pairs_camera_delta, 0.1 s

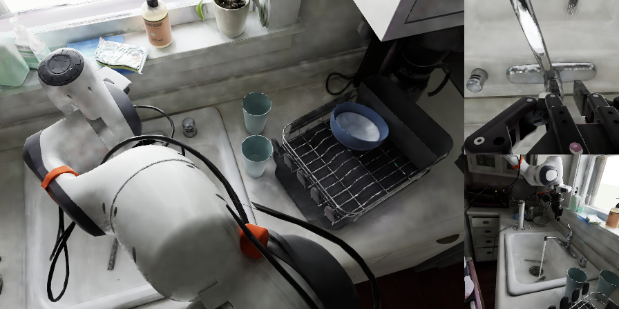R -279 -35 857, -8 28 96, -97 21 -14, 22. Camera 993, 0 -49 -87

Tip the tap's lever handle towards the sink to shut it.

position x=-34 y=-68 z=+47 rotation rx=+3.5 ry=+3.9 rz=+6.4 grip=-16
